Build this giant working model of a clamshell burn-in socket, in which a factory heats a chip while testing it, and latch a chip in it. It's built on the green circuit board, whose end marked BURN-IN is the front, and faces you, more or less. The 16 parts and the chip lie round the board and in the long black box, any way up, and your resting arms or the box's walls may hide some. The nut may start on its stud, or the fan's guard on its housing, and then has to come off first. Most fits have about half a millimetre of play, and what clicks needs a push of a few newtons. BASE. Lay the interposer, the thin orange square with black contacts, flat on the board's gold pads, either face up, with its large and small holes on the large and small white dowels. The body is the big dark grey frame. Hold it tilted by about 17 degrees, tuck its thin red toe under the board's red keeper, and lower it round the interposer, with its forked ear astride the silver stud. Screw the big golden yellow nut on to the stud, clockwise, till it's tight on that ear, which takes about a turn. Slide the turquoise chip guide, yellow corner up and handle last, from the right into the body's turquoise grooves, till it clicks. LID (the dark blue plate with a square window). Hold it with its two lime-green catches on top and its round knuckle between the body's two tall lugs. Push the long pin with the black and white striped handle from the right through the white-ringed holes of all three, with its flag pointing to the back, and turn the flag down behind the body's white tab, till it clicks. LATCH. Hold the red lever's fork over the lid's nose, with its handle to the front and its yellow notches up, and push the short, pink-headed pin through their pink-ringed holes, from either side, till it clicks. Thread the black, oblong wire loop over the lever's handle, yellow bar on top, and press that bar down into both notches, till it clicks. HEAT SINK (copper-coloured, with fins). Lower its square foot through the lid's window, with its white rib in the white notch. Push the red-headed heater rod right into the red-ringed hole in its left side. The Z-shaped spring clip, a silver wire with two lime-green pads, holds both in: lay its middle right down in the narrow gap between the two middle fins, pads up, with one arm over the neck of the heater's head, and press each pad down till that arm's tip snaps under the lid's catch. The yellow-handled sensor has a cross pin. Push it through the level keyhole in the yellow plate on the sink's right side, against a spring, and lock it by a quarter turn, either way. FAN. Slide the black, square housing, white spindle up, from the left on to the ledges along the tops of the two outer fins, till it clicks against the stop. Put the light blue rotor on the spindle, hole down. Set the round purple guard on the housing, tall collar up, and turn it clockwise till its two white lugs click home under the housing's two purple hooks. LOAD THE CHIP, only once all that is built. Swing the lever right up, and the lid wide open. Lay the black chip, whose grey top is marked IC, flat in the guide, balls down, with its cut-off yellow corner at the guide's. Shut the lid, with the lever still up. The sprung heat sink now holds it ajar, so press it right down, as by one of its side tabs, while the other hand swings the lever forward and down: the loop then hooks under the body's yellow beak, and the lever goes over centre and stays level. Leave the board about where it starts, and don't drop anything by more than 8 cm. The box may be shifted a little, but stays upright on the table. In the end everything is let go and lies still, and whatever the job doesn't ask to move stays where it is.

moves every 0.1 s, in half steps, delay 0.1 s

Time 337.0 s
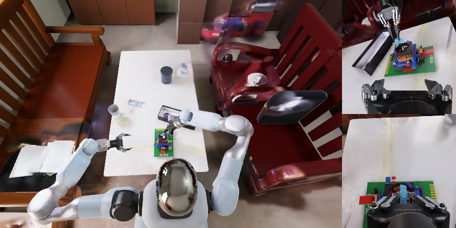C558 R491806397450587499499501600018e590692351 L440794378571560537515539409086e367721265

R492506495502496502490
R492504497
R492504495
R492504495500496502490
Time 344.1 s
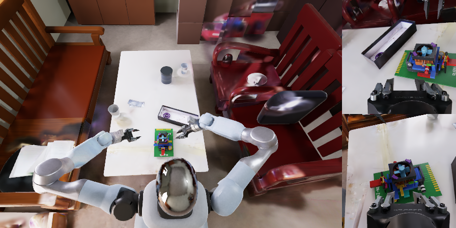C558 R515800392440580504517508598040e618696333 L452798396560566545536528411045e372697294

R557486488496518506500 L535520543490482501500
R573486489493522508500 L544520551488480501500
R541492489496512504500 L528514528492490501500
R541490491496512504500e533514456 L526516530494490502500
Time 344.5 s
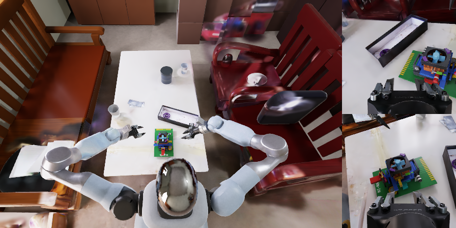C558 R527798390438578509529513595040e629697322 L459801405554569547546522414045e378694308

R555484488495518508500 L531520546490482501500
R571484491493522508500 L544522551488480501500
R541490491496512504500 L526514532494488502500
R512496497 L526516532494490502500
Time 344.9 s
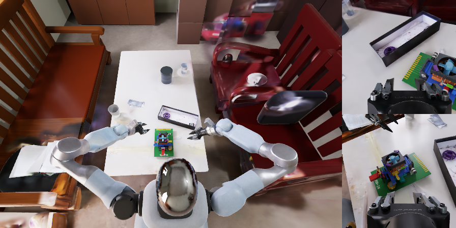C558 R537795388436576513538517591040e635700313 L464804413548573549556517419045e384694318

L531524546490482501500
L546524556490480501500e545522564
L526516534494488500500e523520536
L526516534494488500500
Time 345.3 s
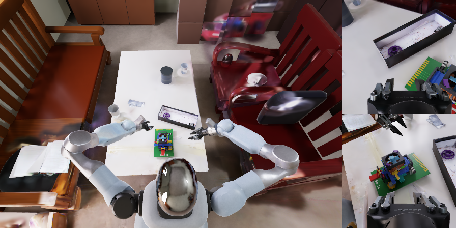C558 R538795388436575513539517591040e636700311 L471809422542576550566513426045e393696330

L529524546490482501500
Re496486504 L546526554490482501500
Re494486506 L523516536494488502500
L524518534494488502500
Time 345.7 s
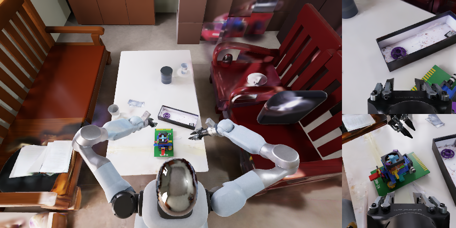C558 R538795388436576513539517590040e635699311 L477813430536579549573509433045e400699338

L528526548490480501500
L544530555490480499500
L523518536496488500500
L519520536494488502500
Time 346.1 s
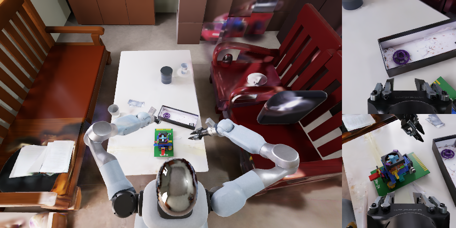C558 R538795388436576513539517590040e635698312 L483818439530583548581505442045e412704346

L527528546490482501500
L540526553492482501500
Re494488506 L521520536494488502500
Re494486506 L514516529496490500500
